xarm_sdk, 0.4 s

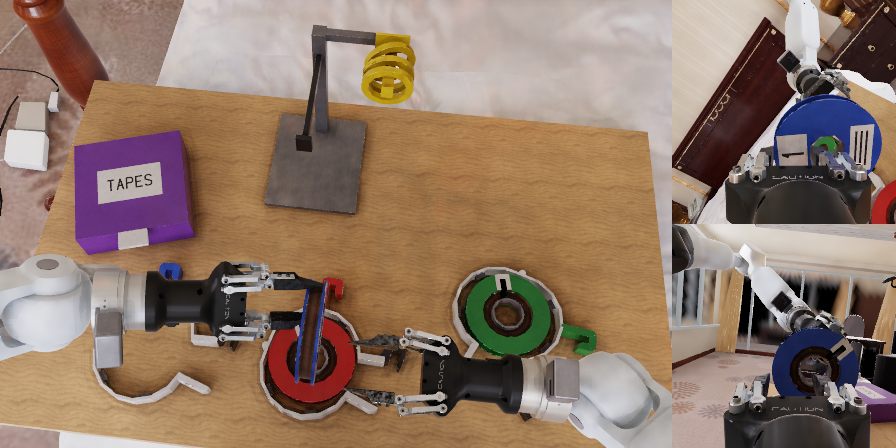R 348 -21 294, -6 100 1, 99 6 9, 54. L 409 40 325, 24 -95 -20, -63 1 -78, 43. Camera 151 -32 1072, 44 7 -90, 17 -99 0
right.set_servo_cartesian([348.1, -21.4, 293.9, 85.6, -84.6, -172.2])
right.set_gripper_position(451)
left.set_servo_cartesian([408.8, 40.2, 325.0, -104.3, -36.6, -157.4])
left.set_gripper_position(364)

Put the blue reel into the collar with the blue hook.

right.set_servo_cartesian([350.5, -34.0, 292.7, 88.1, -84.5, -175.0])
right.set_gripper_position(458)
left.set_servo_cartesian([406.6, 65.8, 310.6, -114.6, -27.8, -156.8])
left.set_gripper_position(0)
